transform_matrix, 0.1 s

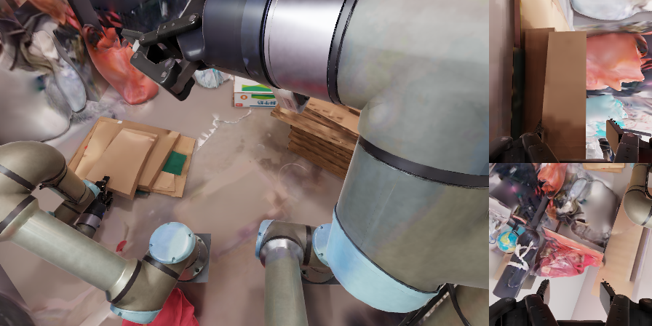R 85 127 1027, 57 76 -30, -81 46 -35, 60. L 318 597 105, 97 -9 -21, 21 -2 98, 66. Camera -181 31 1202, 49 -1 -87, 1 -100 1
right matrix: 0.127 -0.813 0.568 0.085 -0.447 0.464 0.765 0.127 -0.885 -0.351 -0.305 1.027; gripper: 0.060
left matrix: 0.091 0.209 0.974 0.318 0.996 -0.018 -0.089 0.597 -0.001 0.978 -0.210 0.105; gripper: 0.066

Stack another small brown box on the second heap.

right matrix: 0.125 -0.813 0.568 0.085 -0.447 0.465 0.764 0.127 -0.886 -0.349 -0.306 1.027
left matrix: 0.092 0.161 0.983 0.323 0.996 -0.015 -0.091 0.596 0.000 0.987 -0.162 0.108; gripper: 0.026
